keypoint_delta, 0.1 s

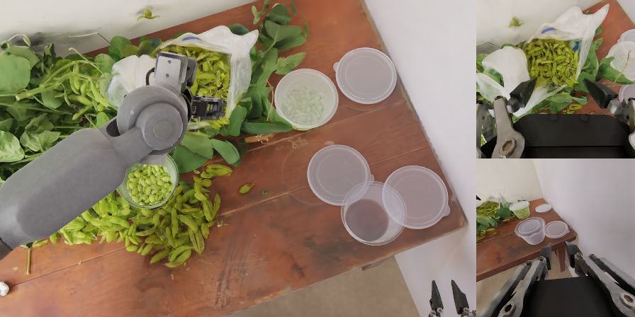R 342 1168 136, -2 49 87, 100 0 2, 31. L -85 1151 469, 11 87 48, 98 -1 -20, 88. Camera 1284, 0 96 29, 100 0 0

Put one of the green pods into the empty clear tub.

R500500500505500500496500500 L505505508498502496498502494
